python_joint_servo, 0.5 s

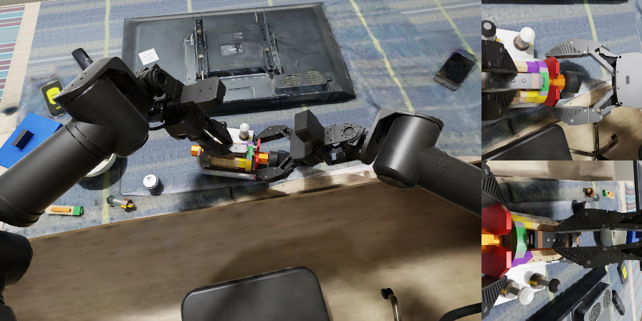R joints -41 -60 50 -120 -50 37 29, 449 -54 60, 23 75 -62, 96 -29 0, 88. L joints -82 37 -78 -94 24 35 -72, 470 18 109, -10 -49 -87, -96 29 -5, 21. Camera 184 30 691, 38 -7 -92, -17 -98 0
right.servo_j([-0.709, -1.050, 0.874, -2.086, -0.878, 0.644, 0.498])
right.gripper.move(0.088)
left.servo_j([-1.436, 0.646, -1.364, -1.637, 0.423, 0.616, -1.255])
left.gripper.move(0.021)

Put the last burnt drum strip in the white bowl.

right.gripper.move(0.048)
left.servo_j([-1.463, 0.636, -1.352, -1.660, 0.438, 0.658, -1.269])
left.gripper.move(0.000)
